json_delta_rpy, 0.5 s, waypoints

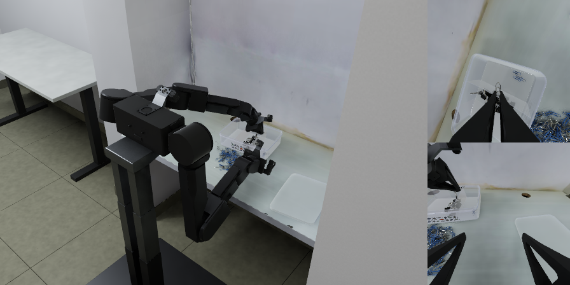R 443 -231 120, 93 0 -36, 0 -100 1, 99. L 627 -87 117, 49 -27 -83, -84 -40 -37, 7. Camera -818 -1002 1214, 63 53 -56, 65 -76 0

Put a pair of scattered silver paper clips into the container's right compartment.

{"left": {"position": {"x": 8.8, "y": -13.5, "z": -46.0}, "rotation": {"roll": 0.7, "pitch": 0.3, "yaw": 0.8}, "grip": 0.05}}
